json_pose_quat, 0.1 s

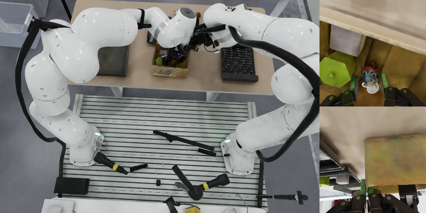R 471 -95 93, 5 64 -77, -100 8 0, 4. L 379 -25 33, -11 13 -99, 26 -95 -16, 42. Camera -203 7 988, 34 1 -94, 5 -100 0
{"right": {"position": [0.471, -0.095, 0.093], "rotation": [0.252, -0.637, 0.691, 0.231], "gripper": 0.004}, "left": {"position": [0.379, -0.025, 0.033], "rotation": [0.073, -0.987, -0.137, 0.046], "gripper": 0.042}}

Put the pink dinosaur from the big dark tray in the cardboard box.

{"right": {"position": [0.470, -0.095, 0.093], "rotation": [0.251, -0.637, 0.691, 0.231], "gripper": 0.000}, "left": {"position": [0.378, -0.025, 0.067], "gripper": 0.043}}
